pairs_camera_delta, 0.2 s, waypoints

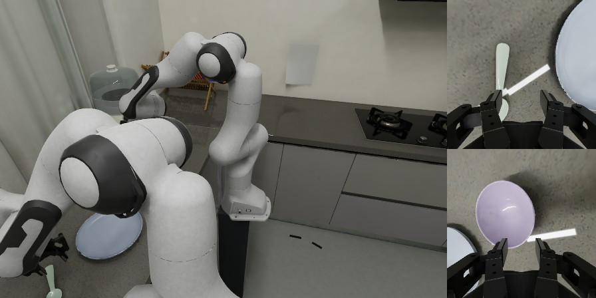R -397 39 1141, -21 94 28, 46 -16 87, 38. L -521 352 762, 3 74 67, 73 -48 49, 51. Camera 816, 0 -81 -58

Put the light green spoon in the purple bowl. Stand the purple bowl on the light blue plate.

R: position x=-8 y=-14 z=+19 rotation rx=+0.5 ry=+1.9 rz=-0.9 grip=-1 | L: position x=-17 y=+9 z=-15 rotation rx=-4.8 ry=+2.2 rz=+3.7 grip=+1
